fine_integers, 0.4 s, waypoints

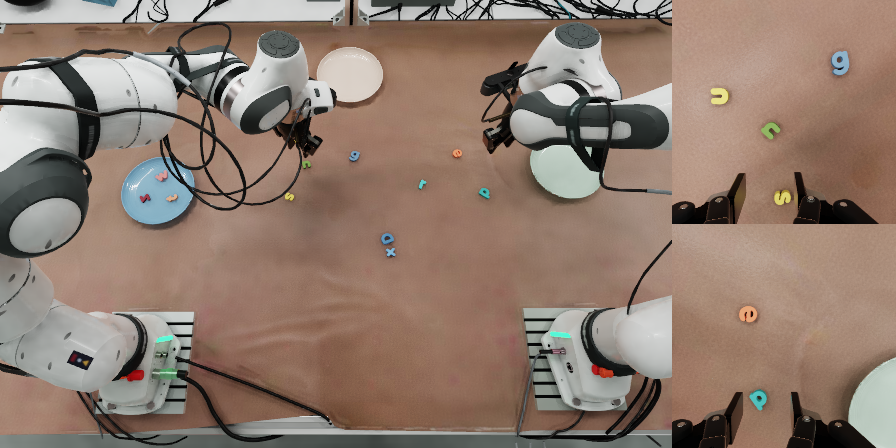R 456 -349 140, -2 0 -100, 35 -94 -1, 44. L 461 148 132, 0 -1 -100, -56 -83 1, 44. Camera -36 52 1027, 32 1 -95, -1 -100 -1
45644,-34906,14028,-30887,-5573,273,4387,46124,14786,13168,29913,-9192,17,4374

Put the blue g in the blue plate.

44197,-40558,15420,-30659,-6580,-26,4383,50469,1646,9591,30777,-6341,-147,4407
